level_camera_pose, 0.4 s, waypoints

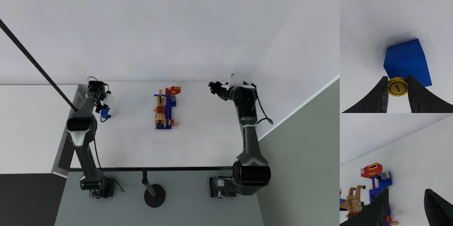R 224 649 499, -20 71 67, 88 44 -20, 42. L -377 901 557, -14 99 10, -32 5 -95, 25. Camera 980, 1 87 50, 100 -1 0
R556662375480571567588544480042 L406725389486599510468505405025

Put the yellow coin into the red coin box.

L418706406475588540502541409000
